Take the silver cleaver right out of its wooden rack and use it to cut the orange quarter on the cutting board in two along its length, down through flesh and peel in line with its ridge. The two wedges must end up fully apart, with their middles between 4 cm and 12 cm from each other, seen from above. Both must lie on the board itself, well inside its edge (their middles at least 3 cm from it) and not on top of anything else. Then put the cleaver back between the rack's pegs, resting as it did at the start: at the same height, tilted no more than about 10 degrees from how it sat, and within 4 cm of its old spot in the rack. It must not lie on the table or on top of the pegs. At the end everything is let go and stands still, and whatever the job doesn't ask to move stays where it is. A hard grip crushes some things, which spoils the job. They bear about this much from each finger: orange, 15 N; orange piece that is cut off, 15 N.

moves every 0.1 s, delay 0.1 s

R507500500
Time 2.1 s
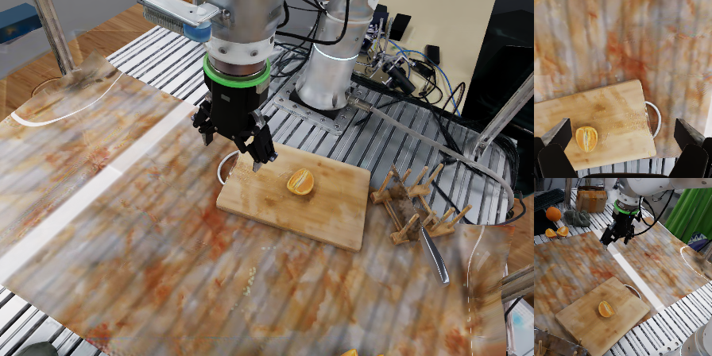C553 R496624354501600500586499449095e547476453

R513501500
R531502500500497500500
R545503500500495499500
R560504501500490498493
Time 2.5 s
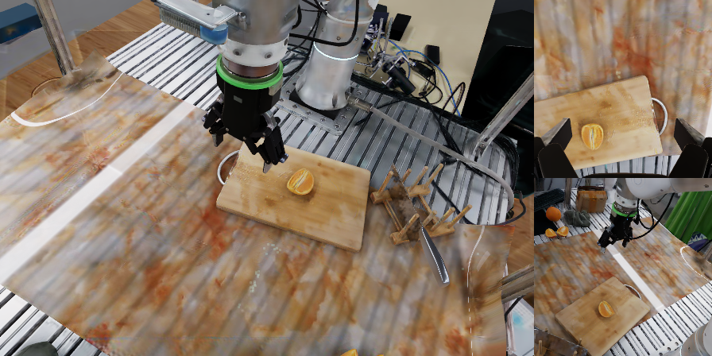C553 R503625354501600500586499449095e548476455

R566505502499486497493
R569505502499483497480
R568505503500482497487
R568505502500482496475
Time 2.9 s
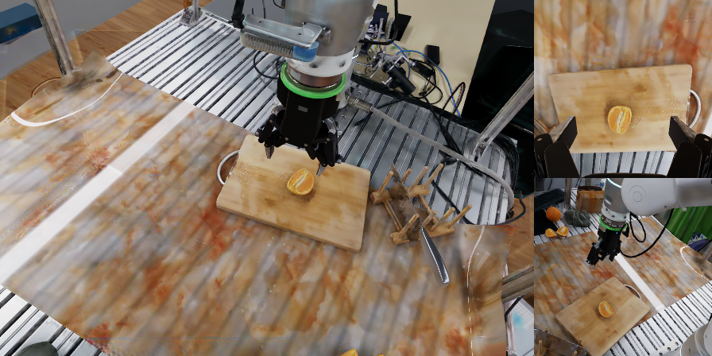C553 R528626354505600500594495466081e550475461

R569505501499482496487
R568506502499482497474
R568507502499482497486
R568510502500483496475
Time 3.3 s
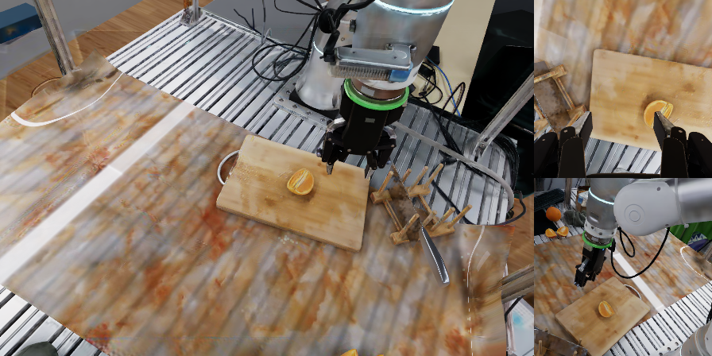C553 R554628355511599501599490490056e551475462

R567513503500483496488
R564517502500486497485
R562519502500490498500
R549523504501494499500
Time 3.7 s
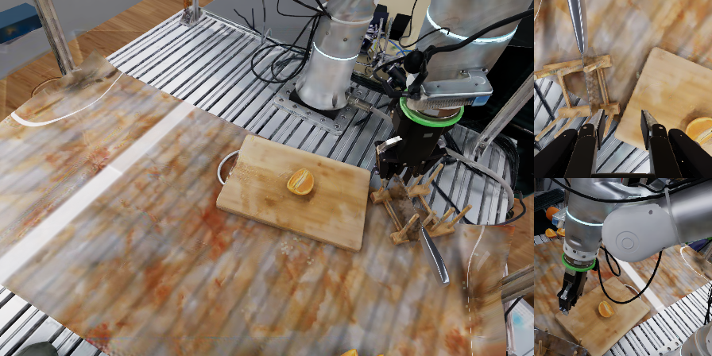C553 R579633355515599503598485509035e551476456

R537525505501496500500
R519522505
R509518506
R503510503
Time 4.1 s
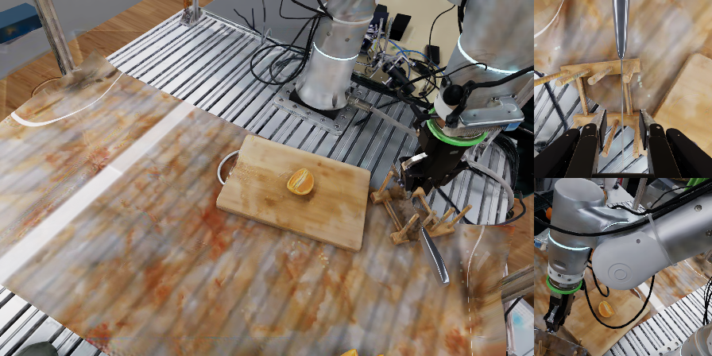C553 R591641355515599504598484513033e552476447

R501504502
R501501501
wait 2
R502505500
R502510500
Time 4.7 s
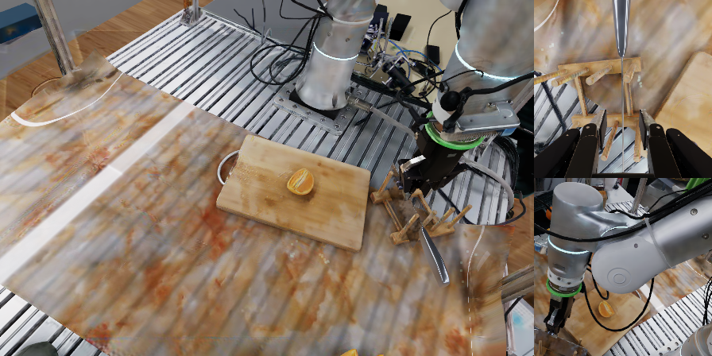C553 R592643355515599504598485513033e552477445

R503520503
R503526504
R502526506
R501522506
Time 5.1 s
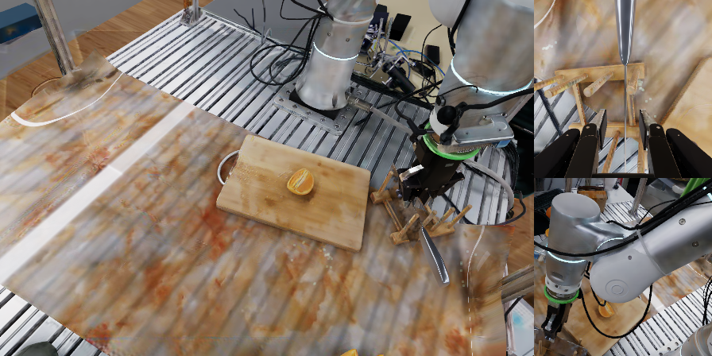C553 R593649355515599503598484514033e553478439

R500515503
R500511503
R499506501500501500467
R499504501500501500467
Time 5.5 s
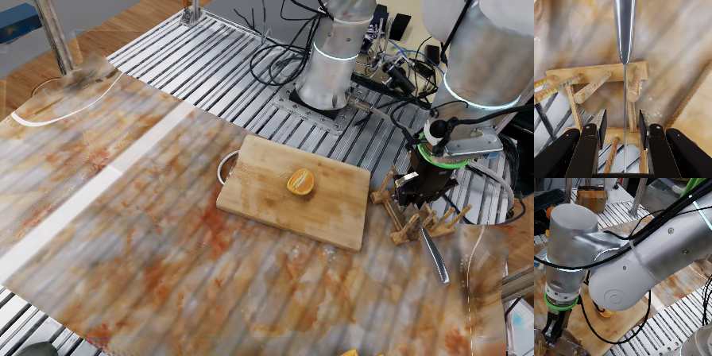C553 R594655356515599504598484514033e554479434

R498502501500500500467
R499502501500500500484
hold
R499501501500500500495
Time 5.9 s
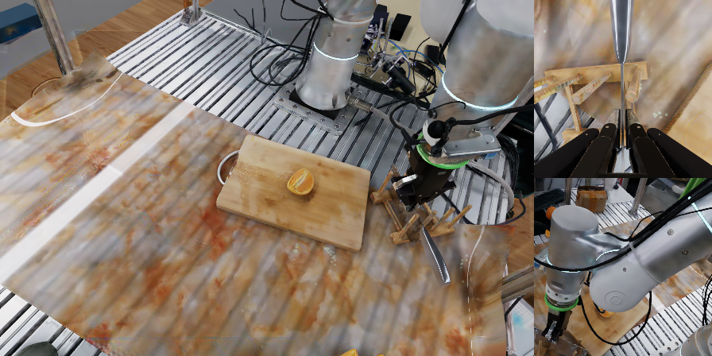C553 R594655356515599503598484513005e554479434

R499501501500500500495
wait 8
R499494501
R499487501
R499473499
R501461495
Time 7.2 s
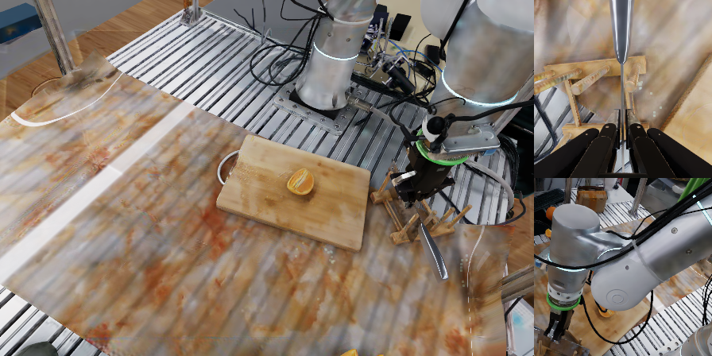C553 R593653358515599505598485513005e553478437

R503449490
R504444490
R503443489
R502445490
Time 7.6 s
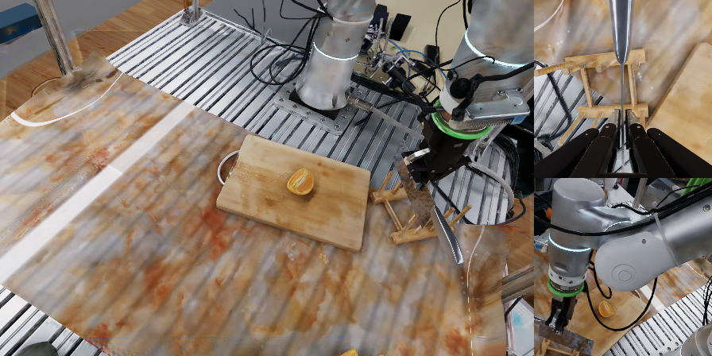C553 R593636359515599506598485513005e552476452

R490455495498501500495
R479463499498502500495
R458480507499511502495
R443491513499519504495
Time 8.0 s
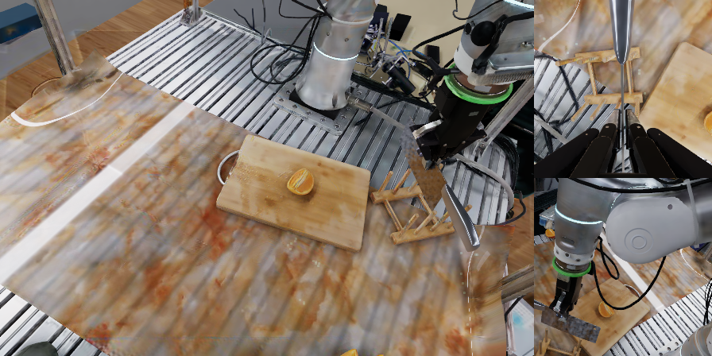C553 R588622359514599504598485511005e551475465

R434503521500523505495
R433510525501525506495
R434515525501526507495
R436518524501526506495
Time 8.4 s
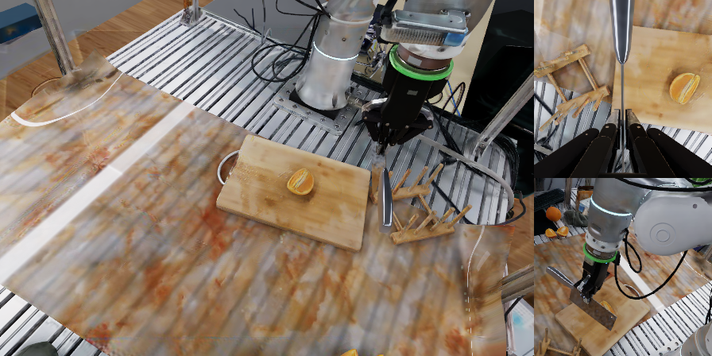C553 R561623367506600500596494473005e553477478

R441524523501523505495
R444529522501520505495
R459533519501512503495
R473535516501505501495
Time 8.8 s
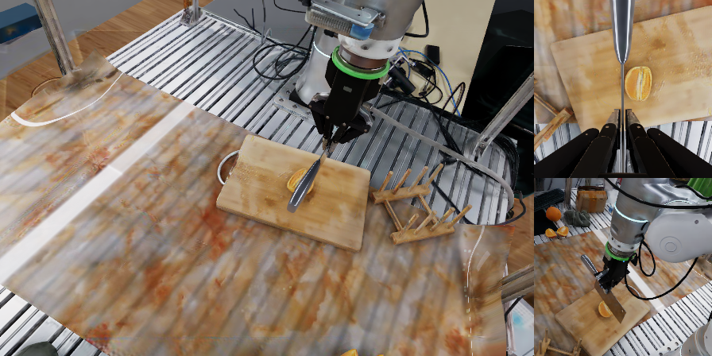C553 R542631372500600499587499450005e555477480

R486528511
R493520508
R497509503
R498502501
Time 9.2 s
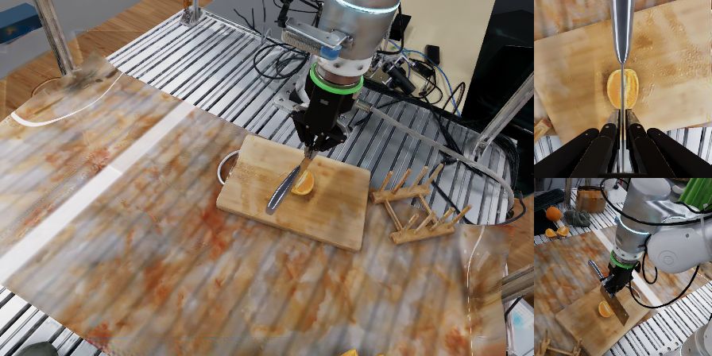C553 R537641376500600500586500448005e554476474

R499499499
R499499498
R499499498
R499499498
R499499498
R499499498
R499499498
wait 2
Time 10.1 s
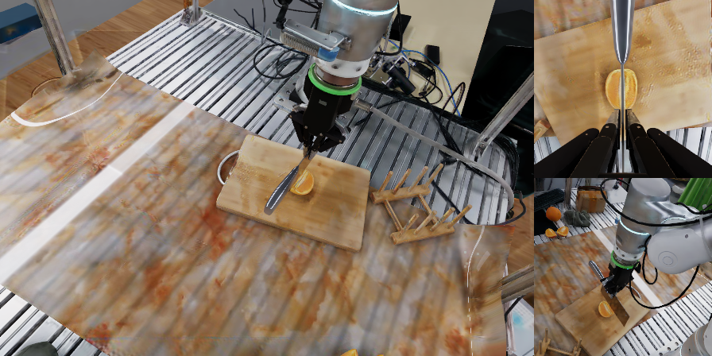C553 R537641376500600500585500448005e554476473

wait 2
R500506500
R500512500498500499495
R501518504
R500521508
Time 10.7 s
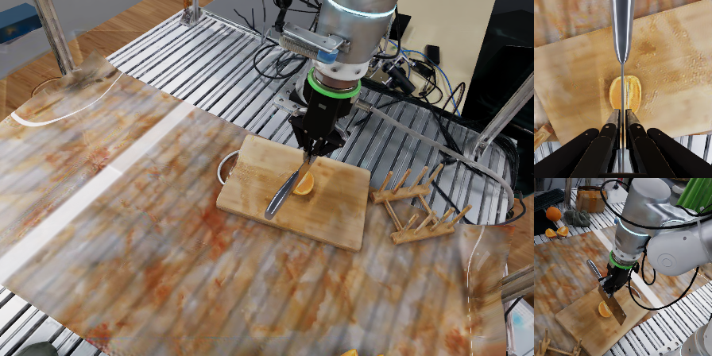C553 R537643374500600497585498448005e553476471

R500519507
R500516506
R500515505
R500515505
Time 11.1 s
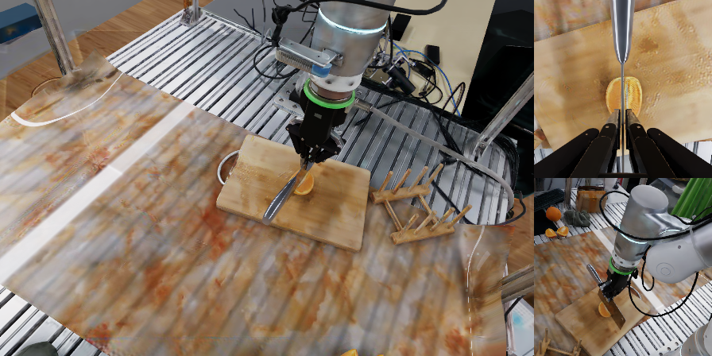C553 R536649375501600497585498448005e551475465

R501514505
R501513506
R501509506
R500504505
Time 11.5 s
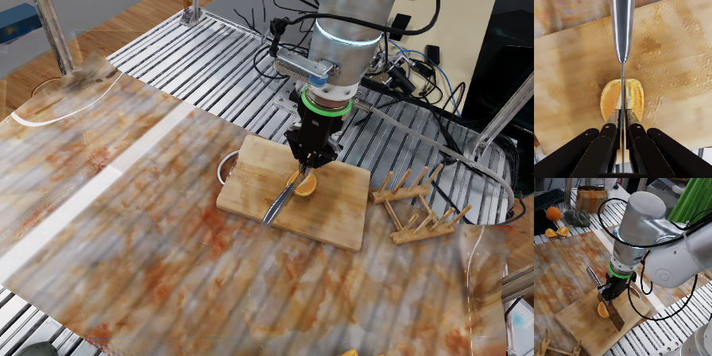C553 R536654375501600498585498448005e550475459

R500501502
hold
hold
hold
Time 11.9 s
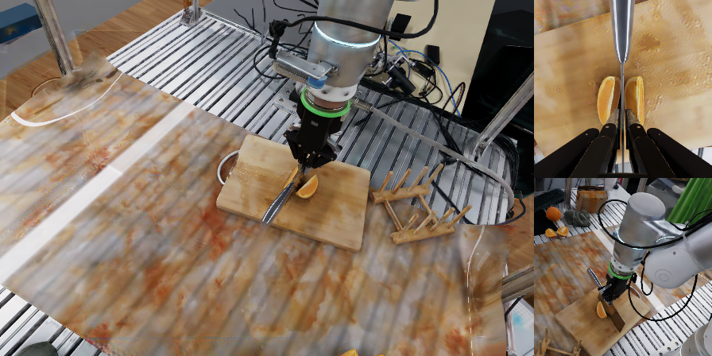C553 R536654376501600498585498448005e550475459

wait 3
R504500499
R507500497
R510499494
R512499492
R513499491
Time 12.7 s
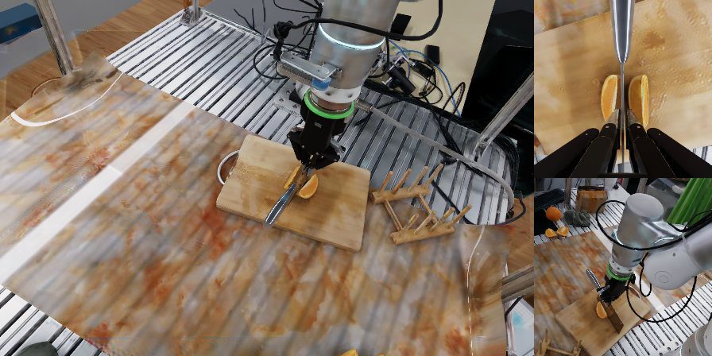C553 R539654375501600498585498447005e550475458

R513499493
R511499494
R510499495
R506500497
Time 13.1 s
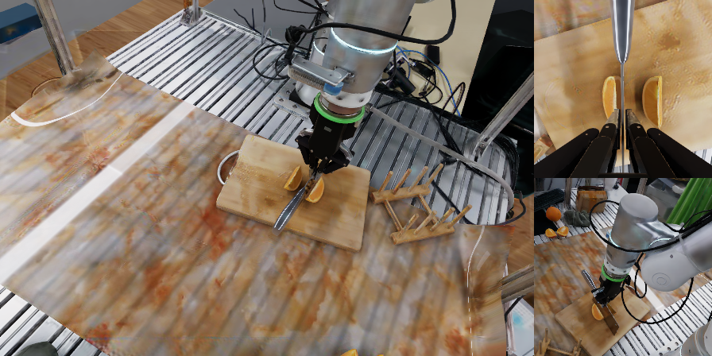C553 R542654372501600498585498447005e550476457

R503500499
hold
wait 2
R501493500
R501486500
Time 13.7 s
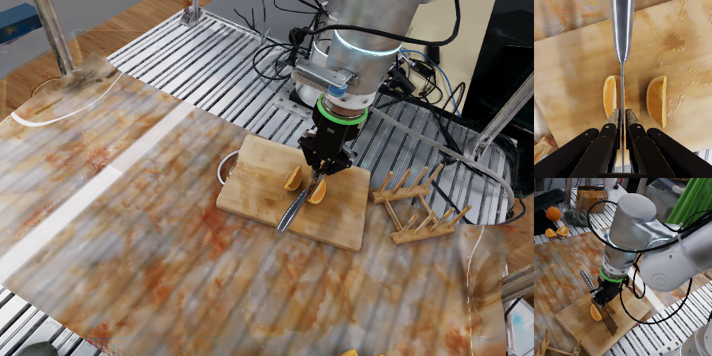C553 R543654372501600498585499448005e550476458

R501471496
R501460494
R509449487497496499495
R518443483497491498495
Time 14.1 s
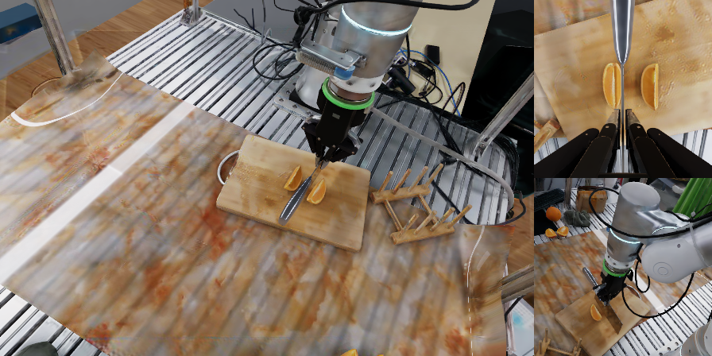C553 R544644374501600501586499449005e552476468

R536449477497482496495
R551458471496475494495
R561474472497473493495
R565484473498472493495
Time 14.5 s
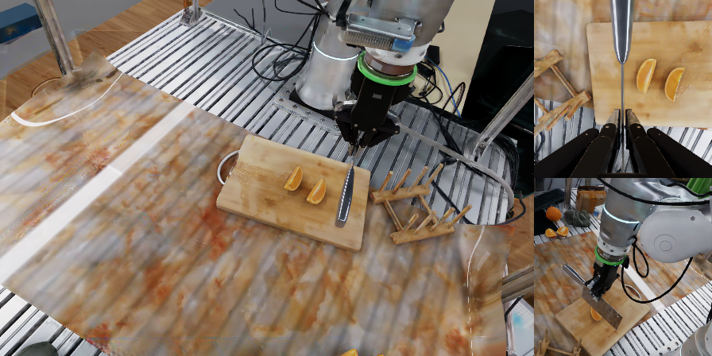C553 R559628368508600500597493475005e553476477

R566494476499474493495
R566498477499477494495
R555503481499486496495
R546506483499494498495
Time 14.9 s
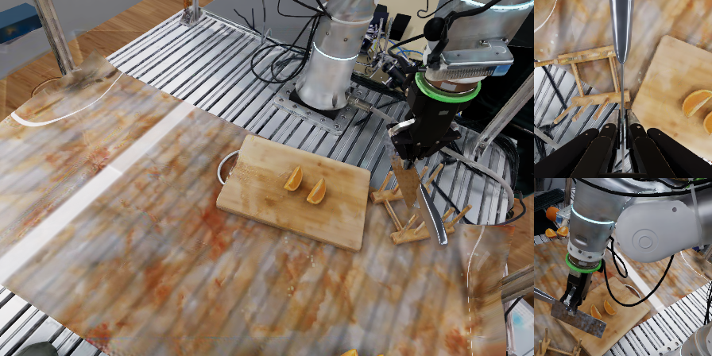C553 R583626359515599503598484509005e551475466

R527509490
R515511496
R505507498
R501503500
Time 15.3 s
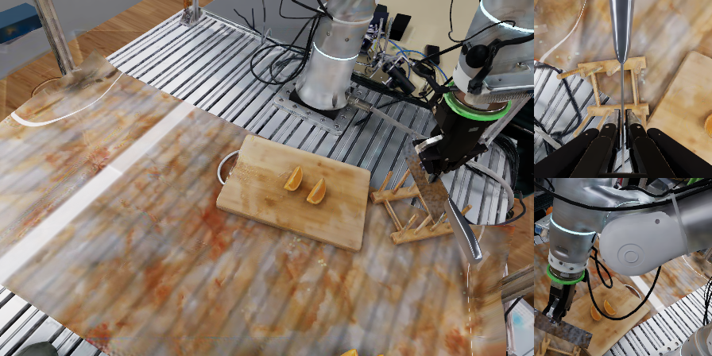C553 R593629356517599503598483512005e551475458

hold
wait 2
R500506499
R500512500
R500525503
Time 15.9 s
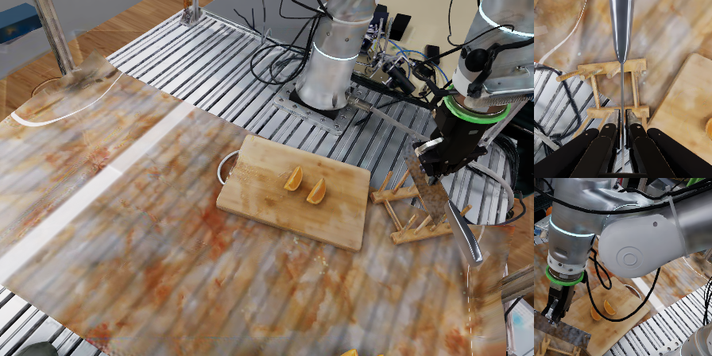C553 R594630355517599502598483513005e552476456

R500534504500499500495
R499539506
R498541508
R498536507
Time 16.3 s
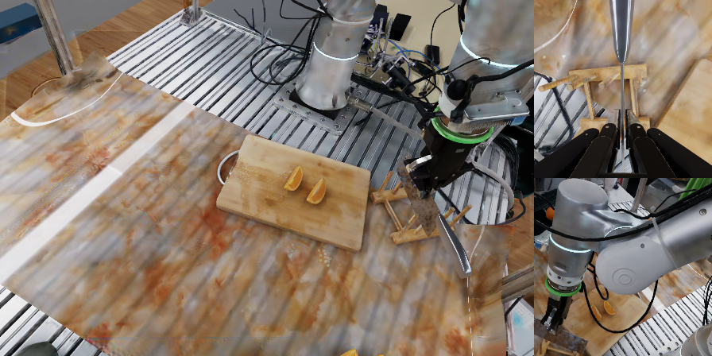C553 R594642354517599500598483514005e552476447

R497531507
R497522505
R498517504
R498512501
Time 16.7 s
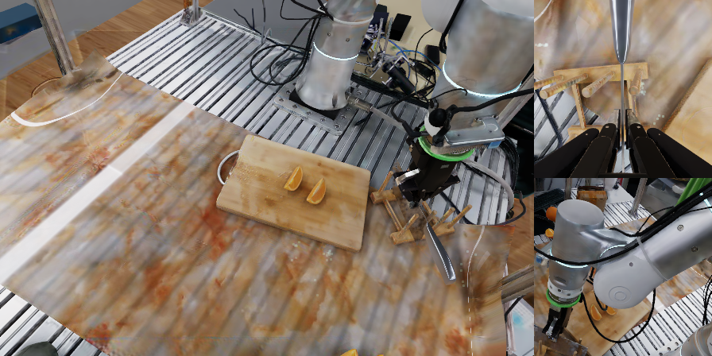C553 R594652356517599501598483514005e553478438

R498511501
R498506501
R498503501
hold
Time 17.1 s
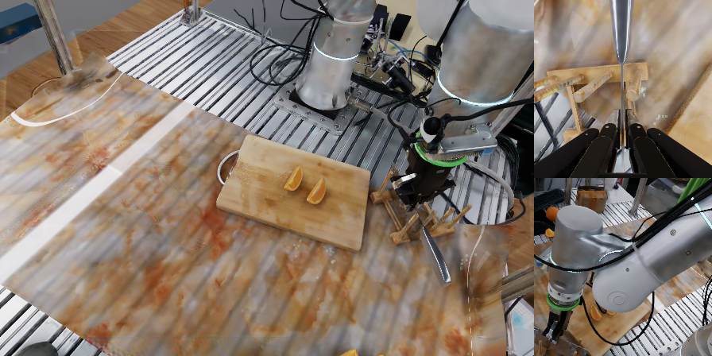C553 R594655356517599502598483514005e553479435

hold
R499500500500501500514
R499500500500501500514
R499500500500500500529
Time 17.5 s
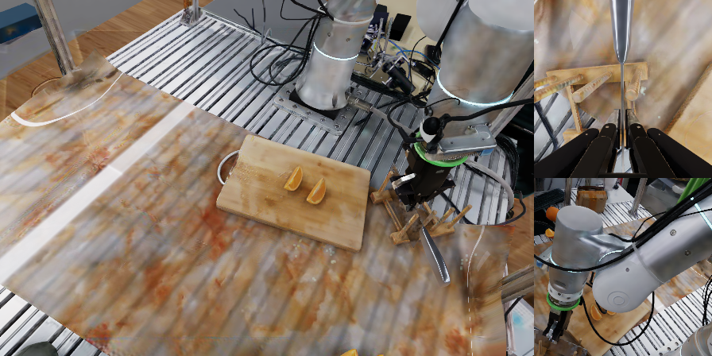C553 R594655356517599502598483513010e553479435

R499500500500500500518
R498494500501500500514
R498489500
R497478497
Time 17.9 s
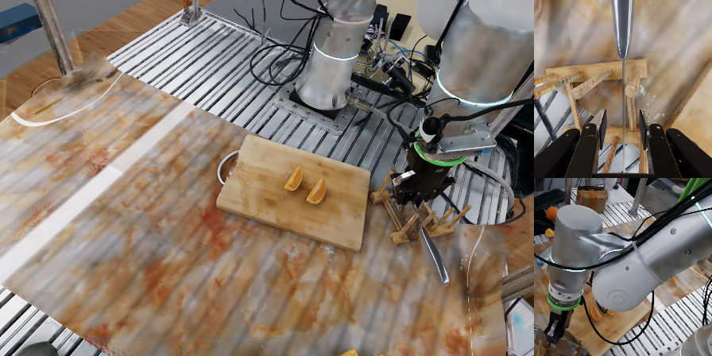C553 R593654356517599503598483513033e553479436

R497471497
R496457495498500499532
R497446494498500499532
R498446492498501500540
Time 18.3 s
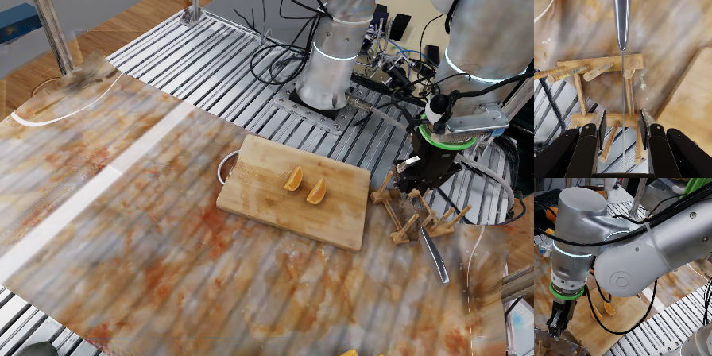C553 R591643358517598504598483513041e552477447

R501451491498500500540
R502466494499500499534
R502478495498500499520
R500490498499500500507
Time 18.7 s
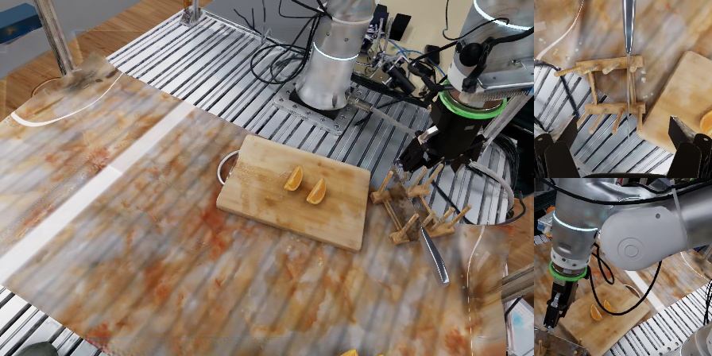C553 R591627356517598502598483513091e551475459

R499496501
hold
hold
hold
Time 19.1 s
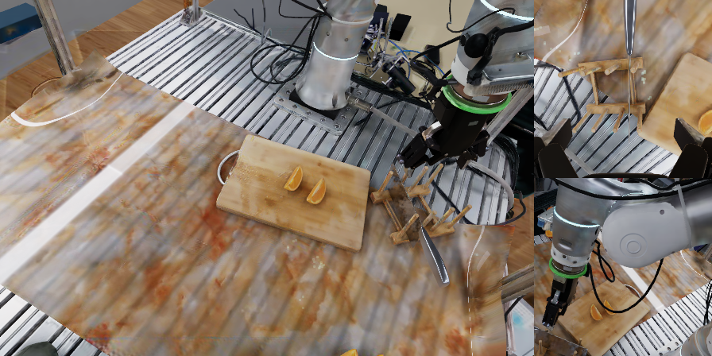C553 R591625355517598502598483514095e551475461

hold
hold
hold
hold
hold
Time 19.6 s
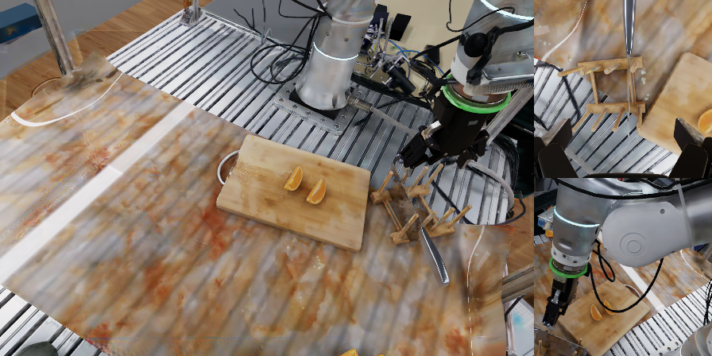C553 R591625355517599502598483513095e551475461

hold
hold
hold
hold
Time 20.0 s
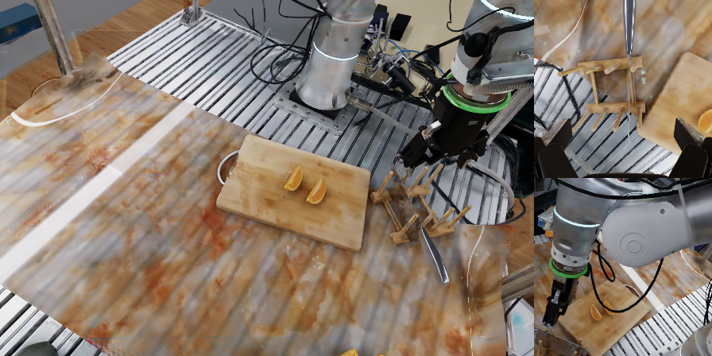C553 R591625355517599502598483513095e551475461

hold
hold
hold
hold
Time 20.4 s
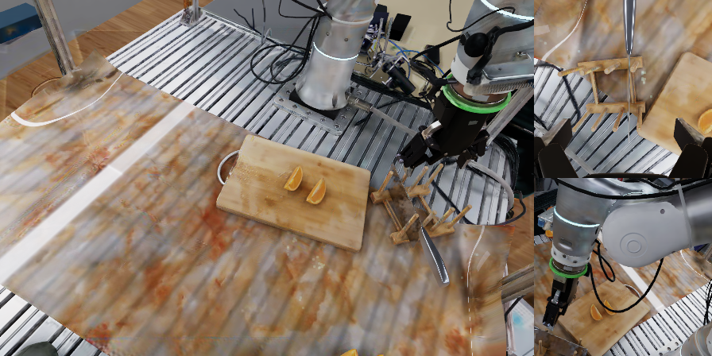C553 R591625355517599502598483513095e551475461

done
